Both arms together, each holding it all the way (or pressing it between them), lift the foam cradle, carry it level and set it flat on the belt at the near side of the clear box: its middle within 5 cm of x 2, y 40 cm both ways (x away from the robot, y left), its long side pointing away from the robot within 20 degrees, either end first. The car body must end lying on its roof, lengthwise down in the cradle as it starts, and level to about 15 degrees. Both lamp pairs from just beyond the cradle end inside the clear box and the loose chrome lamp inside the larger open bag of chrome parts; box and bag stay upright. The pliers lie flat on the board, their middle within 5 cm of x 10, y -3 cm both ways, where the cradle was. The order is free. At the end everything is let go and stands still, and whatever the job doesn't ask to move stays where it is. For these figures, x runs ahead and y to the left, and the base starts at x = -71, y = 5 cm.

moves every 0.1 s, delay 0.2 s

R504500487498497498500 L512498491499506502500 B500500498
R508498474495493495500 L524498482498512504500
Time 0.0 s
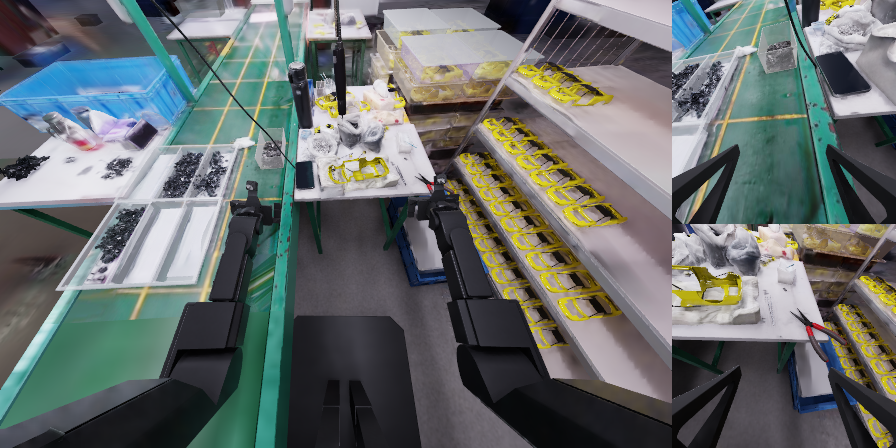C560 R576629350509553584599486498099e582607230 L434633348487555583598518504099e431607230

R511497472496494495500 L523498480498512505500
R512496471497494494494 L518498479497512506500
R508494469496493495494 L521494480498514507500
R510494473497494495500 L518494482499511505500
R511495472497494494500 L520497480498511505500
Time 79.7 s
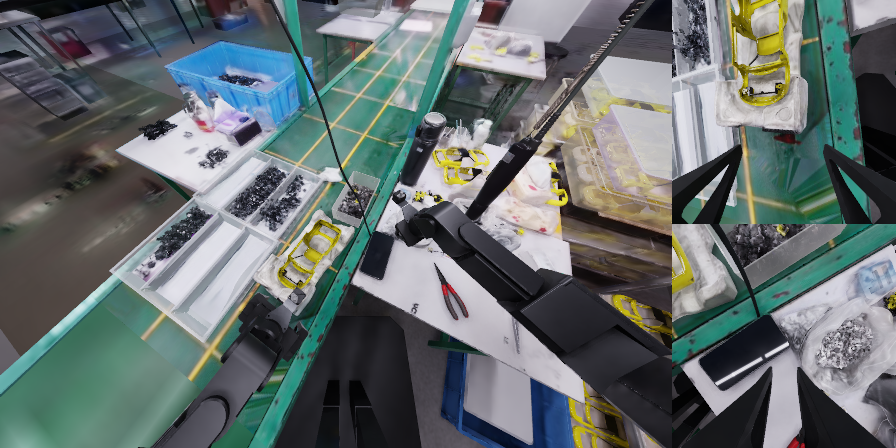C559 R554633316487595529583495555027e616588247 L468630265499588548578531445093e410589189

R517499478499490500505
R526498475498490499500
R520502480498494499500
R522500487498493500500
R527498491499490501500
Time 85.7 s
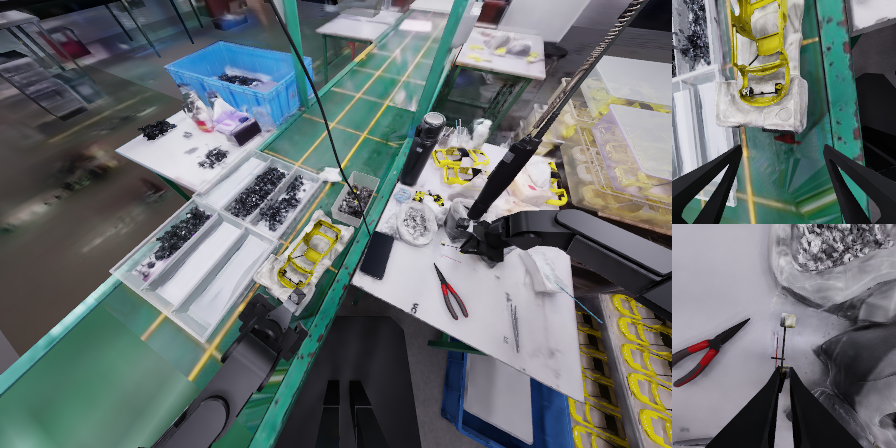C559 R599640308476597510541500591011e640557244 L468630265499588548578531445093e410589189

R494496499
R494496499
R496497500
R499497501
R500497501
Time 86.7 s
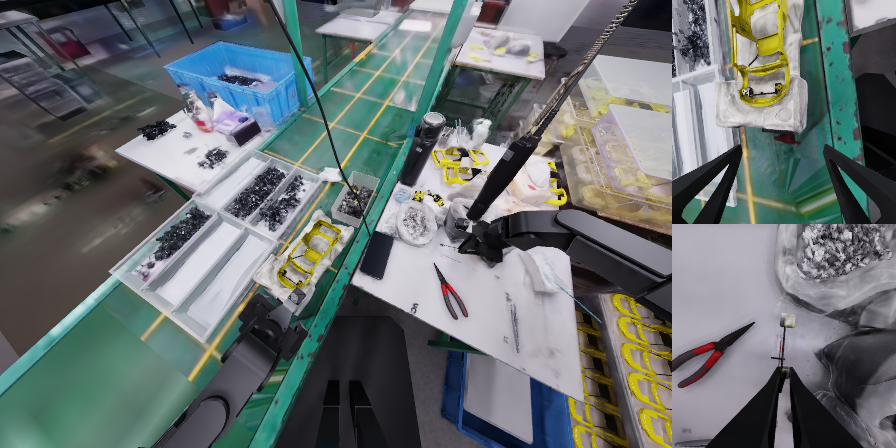C559 R597639307475596511540500592011e640557243 L468630265499588548578531445093e410589189

hold
hold
hold
hold
R487497494500505500490
R474495488501509500490
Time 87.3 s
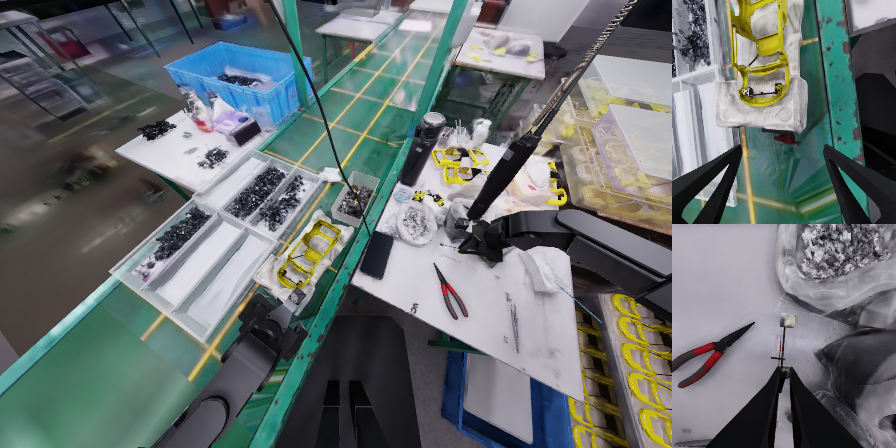C559 R597639307475596511540500592011e640557243 L468630265499588548578531445093e410589189

R460492480501507500490
R470494484500504501490
R469493487501504501490
R468497487500509499490
R454497480499508501490
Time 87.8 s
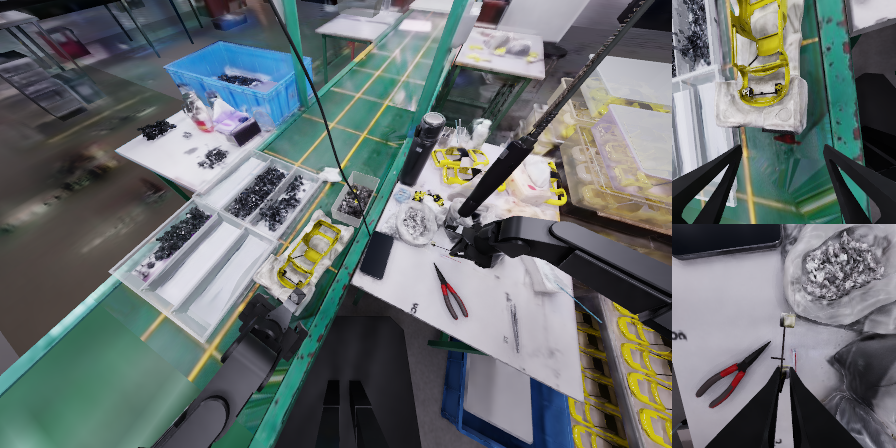C559 R587635305480596518557496582011e639560239 L468630265499588548578531445093e410589189

R465499485499503503490
R468498496500505502490
R472498506501512499490
R460497506502509502490
R461498511501507503490
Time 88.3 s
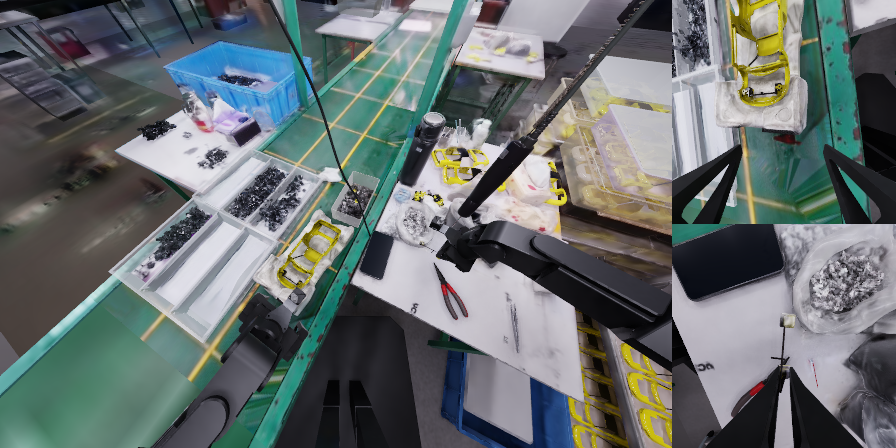C559 R574633304484596522571496570011e634569238 L468630265499588548578531445093e410589189

R472500521502509501490
R472499529503511501490
R482500522501507500490
R484502521500506499490
R485504526501510498490
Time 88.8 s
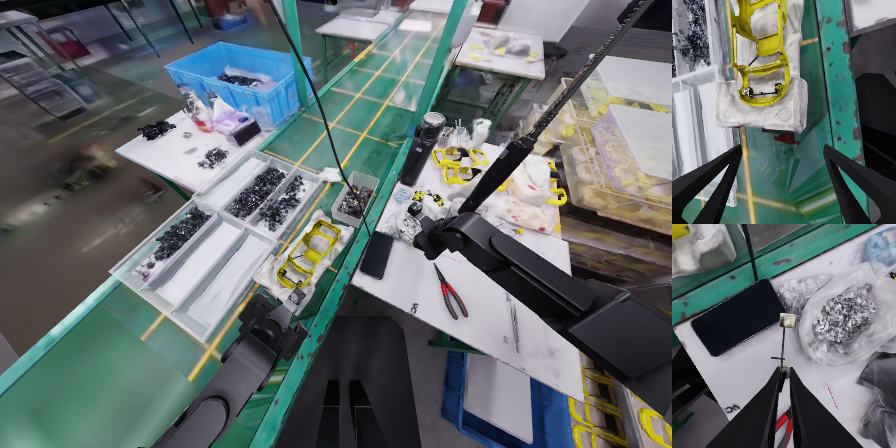C559 R557631312482595527581498558011e622583244 L468630265499588548578531445093e410589189

R475503533502511500490
R479504520500505500490e480507525
R484504520500506498490e483503526
R485504525500510497490
R475503531502511499490
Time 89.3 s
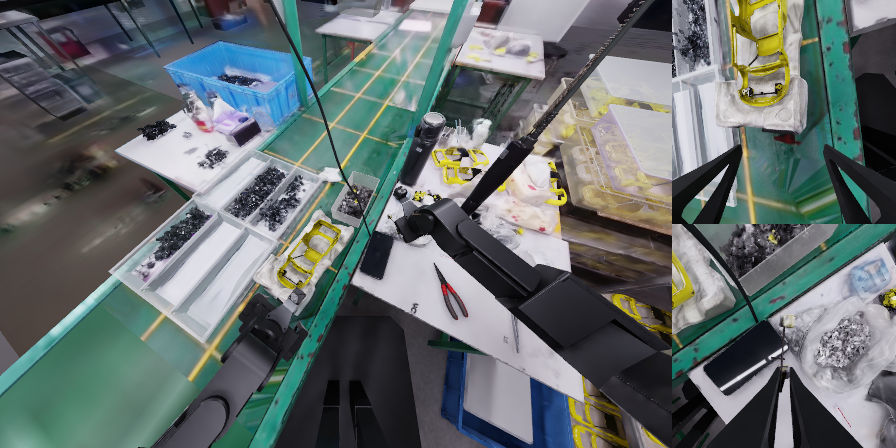C559 R550631323487594531590497544011e611590253 L468630265499588548578531445093e410589189

R475504519500505500490
R480505517500506499490e479501523
R482506522501510498490e475500526
R472503528502509498490
R475503518501504499490
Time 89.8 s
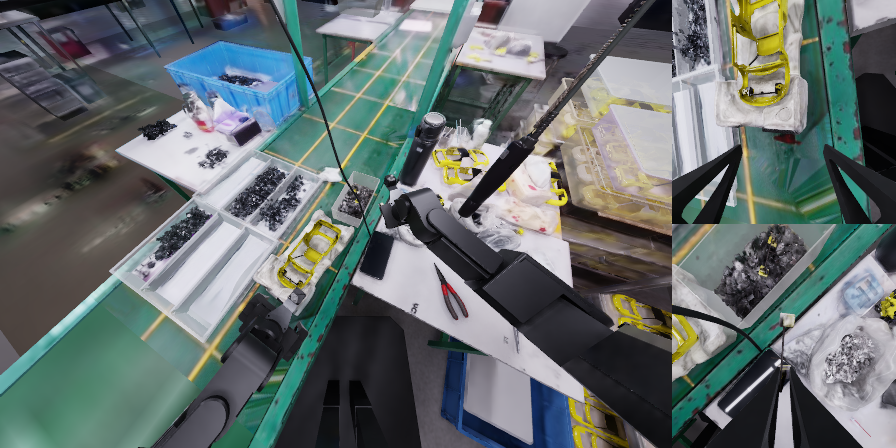C559 R542631334493593536596497526011e600593262 L468630265499588548578531445093e410589189

R477505515501505499490
R478506518502509498490
R466505522502509500490e461500524
R472502516501505500490e472496521
R478506515501506499490
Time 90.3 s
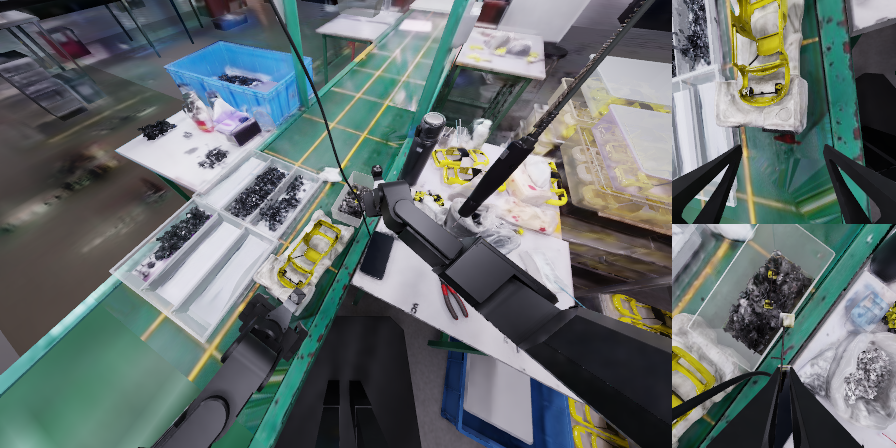C559 R528631343495591541599500511010e585595270 L468630265499588548578531445093e410589189

R477510518502510499490
R469511518501510499490
R475518517500505499490
R490529517
R503529509498501497490
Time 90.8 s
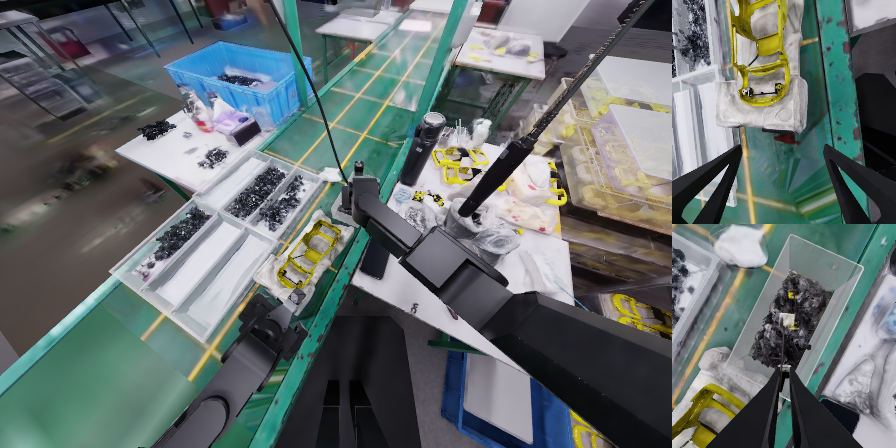C559 R514633351498589546600503499010e570596276 L468630265499588548578531445093e410589189

R506523504498501496490
R500517504
R498513501498500499515
R499508499498500499515
R500503500499499499513
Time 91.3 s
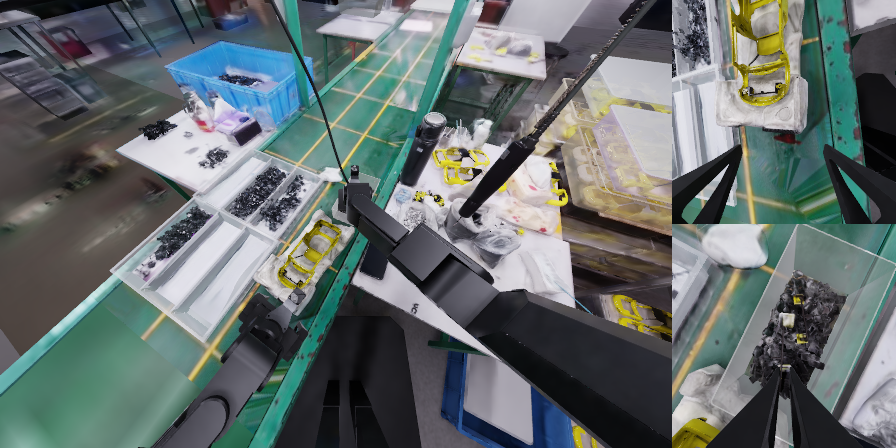C559 R516643354500589545600501497011e566596277 L468630265499588548578531445093e410589189

R499504499
R500503499
R500503499
R500503500
R500493498
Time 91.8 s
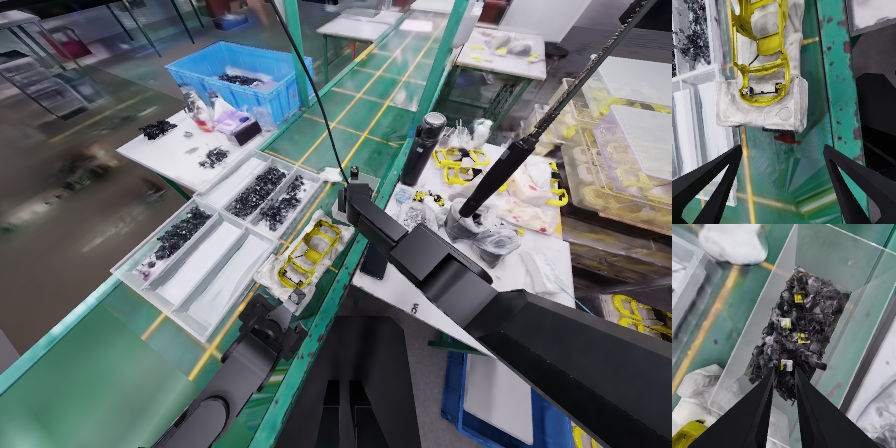C559 R516643354500590544600501498023e565596277 L468630265499588548578531445093e410589189

R499482496
R498460496
R497445495504499500500
R500444495508499500519
R498450491511497501519e519493506
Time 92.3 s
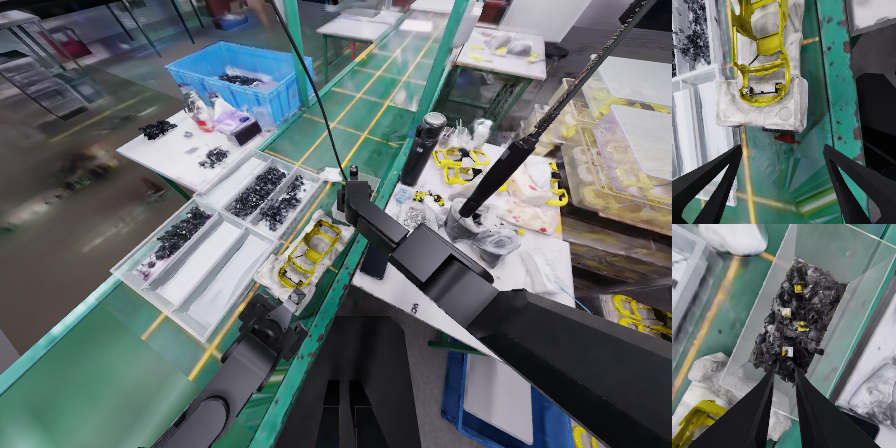C559 R516635350502592540600500496023e567595278 L468630265499588548578531445093e410589189

R498462484514497501529e519498499
R500465485517497499520
R497479489510497500512
R495494491503497501500
R500504493
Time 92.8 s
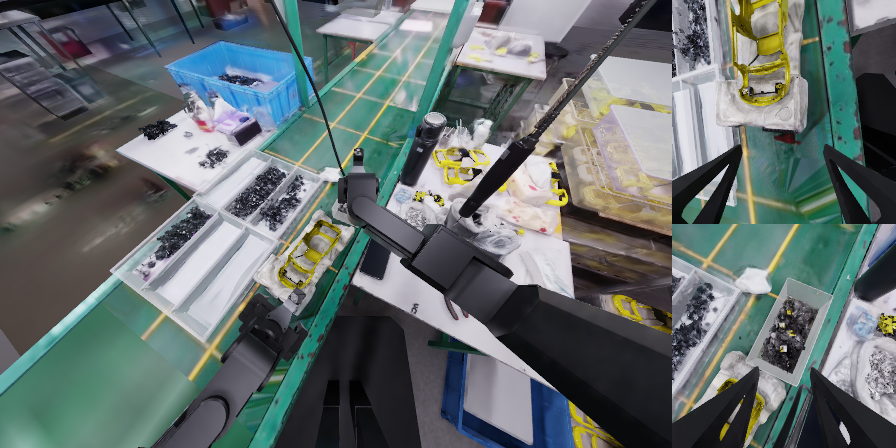C559 R516616347502581558600500497059e573593279 L468630265499588548578531445093e410589189

R500504493
R500503493
R500503494
R500503495
R501502497
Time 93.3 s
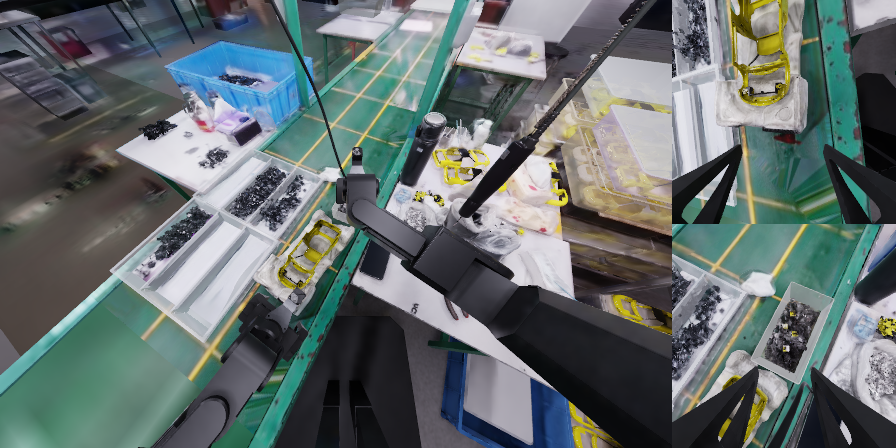C559 R515616346501581558600500498059e574593278 L468630265499588548578531445093e410589189

hold
hold
hold
hold
hold
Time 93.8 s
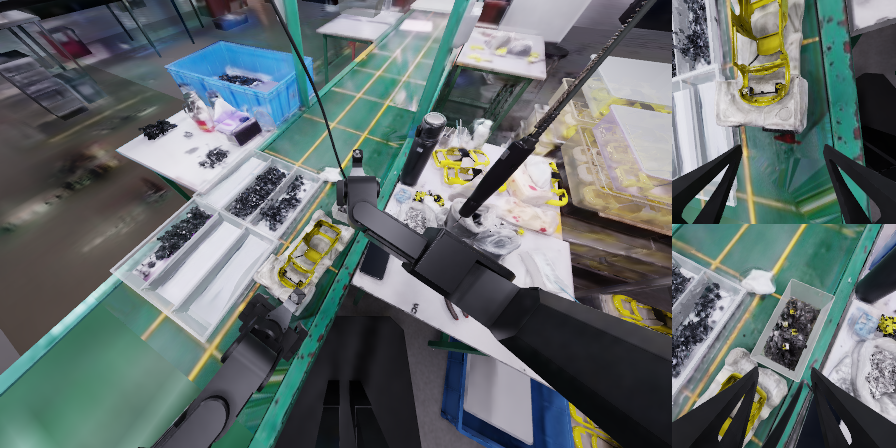C559 R515617345501581558600500498059e574594278 L468630265499588548578531445093e410589189

hold
hold
hold
hold
hold
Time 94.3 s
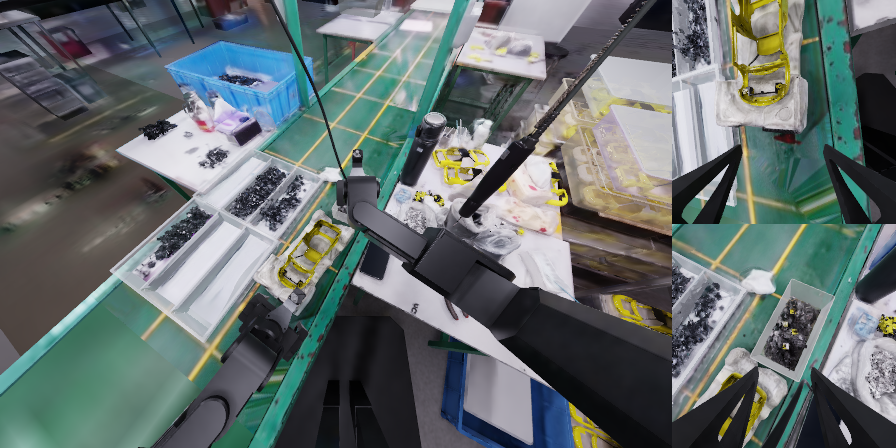C559 R515617345501581558600500498059e574594278 L468630265499588548578531445093e410589189

hold
hold
hold
hold
hold
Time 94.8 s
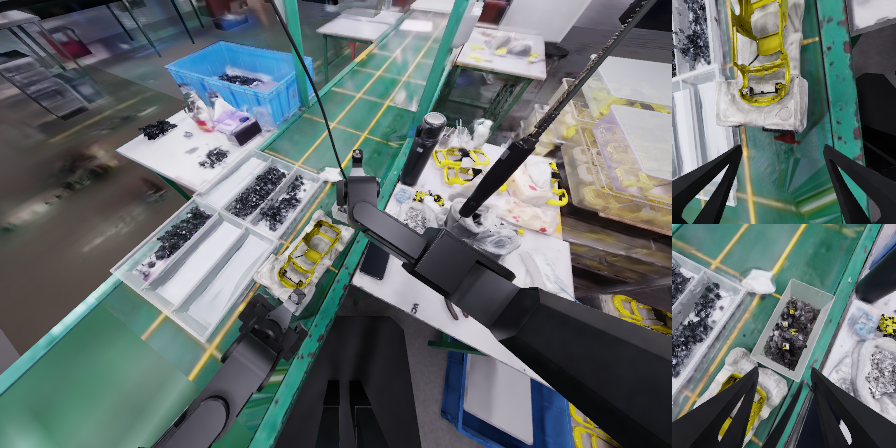C559 R515617345501581558600500498059e574594278 L468630265499588548578531445093e410589189

done
